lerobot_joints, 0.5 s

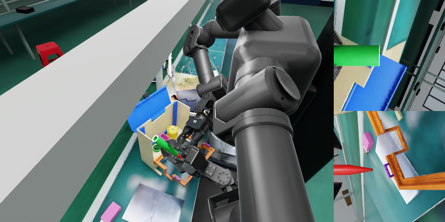R joints -73 -30 139 -129 109 24 39, 165 139 161, 24 86 -45, -83 42 37, 43. L joints 51 74 -41 -133 28 -49 39, 211 179 228, 91 -33 -24, -20 -88 42, 27. Camera 47 545 788, 29 -67 -69, -92 -40 0
{"right_j1.pos": -73.3, "right_j2.pos": -29.6, "right_j3.pos": 138.9, "right_j4.pos": -129.3, "right_j5.pos": 109.1, "right_j6.pos": 24.1, "right_j7.pos": 39.0, "right_grip.pos": 39, "left_j1.pos": 50.6, "left_j2.pos": 73.8, "left_j3.pos": -41.4, "left_j4.pos": -132.5, "left_j5.pos": 28.3, "left_j6.pos": -49.2, "left_j7.pos": 39.4, "left_grip.pos": 25}

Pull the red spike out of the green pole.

{"right_j1.pos": -72.2, "right_j2.pos": -27.4, "right_j3.pos": 137.5, "right_j4.pos": -126.9, "right_j5.pos": 107.7, "right_j6.pos": 24.2, "right_j7.pos": 38.6, "right_grip.pos": 38, "left_j1.pos": 50.6, "left_j2.pos": 73.8, "left_j3.pos": -41.4, "left_j4.pos": -132.5, "left_j5.pos": 28.3, "left_j6.pos": -49.2, "left_j7.pos": 39.4, "left_grip.pos": 13}
